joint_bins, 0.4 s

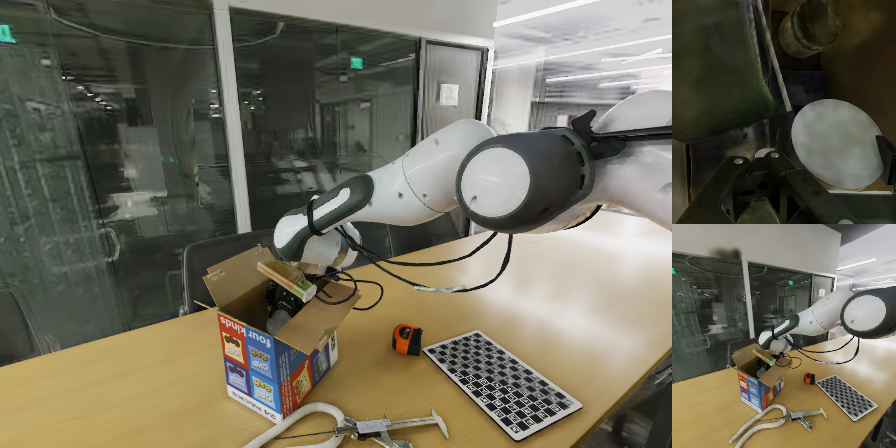R joints 9 66 11 -62 14 137 57, 765 287 127, 9 39 -92, 79 53 30, 61. Camera 62 431 608, 88 -38 -30, -40 -91 -3

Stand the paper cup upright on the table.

128 129 128 129 127 128 128 176
